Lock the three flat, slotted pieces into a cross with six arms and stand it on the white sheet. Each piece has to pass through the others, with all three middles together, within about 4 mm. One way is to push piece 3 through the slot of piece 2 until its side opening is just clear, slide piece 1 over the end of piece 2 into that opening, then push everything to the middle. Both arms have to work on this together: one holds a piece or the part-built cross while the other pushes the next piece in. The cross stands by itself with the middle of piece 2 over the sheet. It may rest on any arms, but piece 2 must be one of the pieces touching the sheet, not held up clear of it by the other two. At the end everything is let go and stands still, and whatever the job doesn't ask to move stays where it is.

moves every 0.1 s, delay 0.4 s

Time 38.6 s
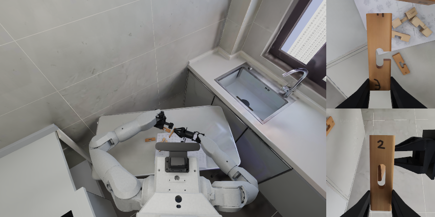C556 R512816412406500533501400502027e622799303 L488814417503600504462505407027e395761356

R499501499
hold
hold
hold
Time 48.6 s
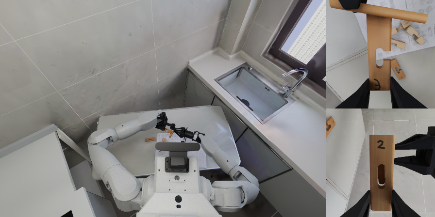C556 R513816412406500533501400502027e623799304 L491813414507600502464504407027e394754359

R501500501 L505504498496504496490
L505503496497502498490
L504501496
L504500496
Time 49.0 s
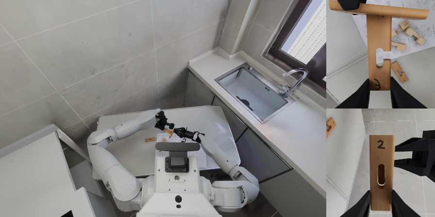C556 R513816412405500533500400502027e623799304 L491815415511599498459502409027e393754359

L503500495
L503500495
L503500495
L503500496
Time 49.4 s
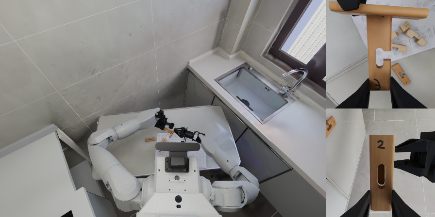C556 R513816412406501533500400502027e623798304 L492815415513599496457502410027e394755359

L502500496
L502500497
L502500497
L502499498
L502500498
L502500498
L501500498
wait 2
L504502501499502497490
L507504503497504495490
L509506503497505494490
L511506504498505495490
L511504501499503497490
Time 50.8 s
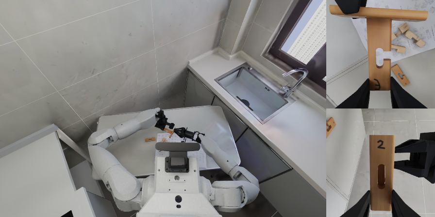C556 R513816412405500533500400502027e623798304 L492815415514599495457501410027e394755359

L508502500
L501501503
R502501500 L494502507502497502490
L494502507502497502490
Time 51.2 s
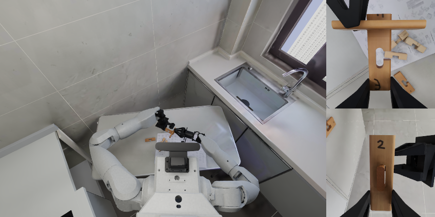C556 R513816412406500533500400502027e623798304 L497817414521597488450500413027e396757359

L496502506502497502490
L498502506502498502490
L497502506502498502490
L494502508503498502490
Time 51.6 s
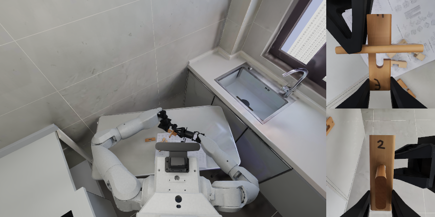C556 R512816412406500533501400502027e623799304 L501817412522597487449500414027e398758360

L491502511503497502490
R499500499 L491502511503497502490
R498500499 L491501511503497502490
L491502511503497502490
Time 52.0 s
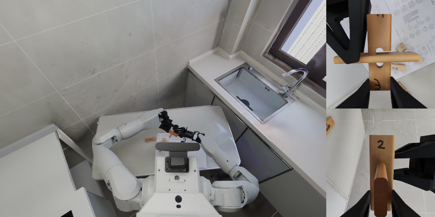C556 R513816412406500533501400502027e623799304 L503817410522597485448499415027e399759360

L492501510503497501490
L494501507502498501490
L494501505
L495500504
L496501504
L496501503
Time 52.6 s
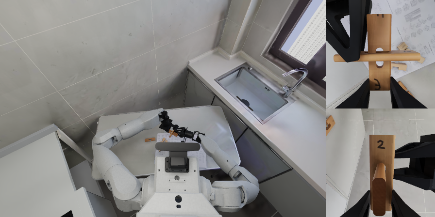C556 R513816413406500533500400502027e623799304 L502817411521597487449500414027e399759360

L497501502
L498500502
L498500502
L498501502
L498501502
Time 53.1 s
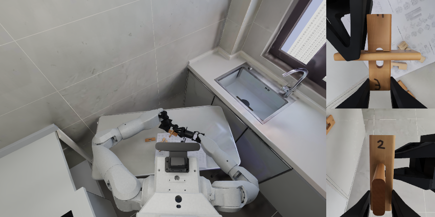C556 R513816413406501534500400502027e622799304 L502817411521597487449500414027e399759360

L498501501
L498501501
L498500501
L499500501
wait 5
L497500502
L494500504
L492501505
L491501505
R502499500 L492501505
R502499501 L492501505
R503500501 L493501505
R503500501 L493501505
R503499501 L493501505
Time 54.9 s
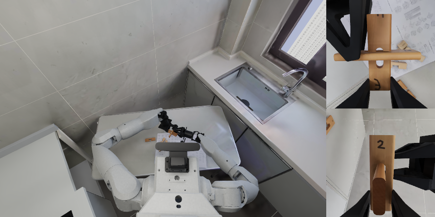C556 R512816413406500533500400502027e622799305 L501817411522597487448500415027e398759360

R503499501 L493501505
R503499500 L493501505
R503499501 L493501505
R503500501 L493502505
R503500501 L493501505
R503499501 L493501505
R503499501 L493501505
R503499500 L493501505
R503500501 L490501506
R503500501 L488501508
R503499501 L487502508
R503499500 L488502508
R503500501 L489501507
R504500501 L488501507
R504500501 L488502507
R503500500 L489502507
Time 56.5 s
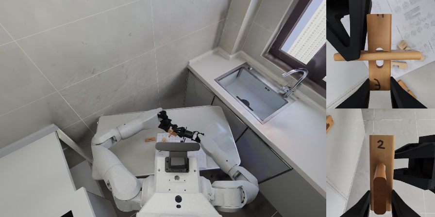C556 R512816413406500533500400502027e622799305 L501817411522596486447500415027e398759360

R503500500 L489502507
R503500500 L489502507
R504500500 L489501507
R504500500 L489502507
R504500500 L489502507
R504501501 L489502507
R504501501 L489502507
R503500500 L489502507
R503499500 L486502509
R503500500 L484502510
R504500500 L484502510
R504500500 L484502510501498502490
R504500500 L485502510501498502490
R505500500 L485502510501497502490
R504500500 L485502510501497503490
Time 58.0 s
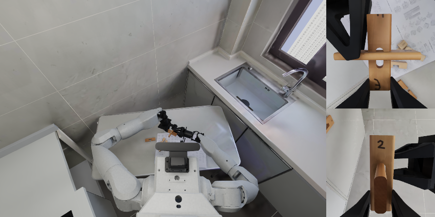C556 R511816413406500534500400502027e622799305 L501817412523596486447500415027e398758360

R504500500 L485502509501497503490
R504500500 L485502509501497503490
R504500500 L485502510502497503490
R505500501 L485502510502497503490
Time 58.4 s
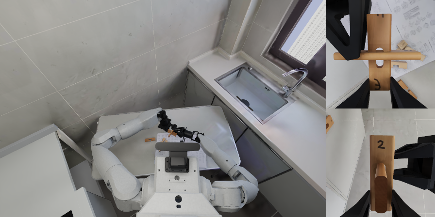C556 R511816413406500534500400502027e622799305 L501817412523596486447500415027e398758360

R505500501 L486502510501497503490
R504500500 L486502509501497503490
R504500500 L486502510502498502490
R504500500 L486502510502498502490
R504500500 L486502509501498503490
R505500500 L483502510501497503490
R505500500 L481502513502497503490
R505500500 L480502513502497503490
R504500500 L481502512501497503490
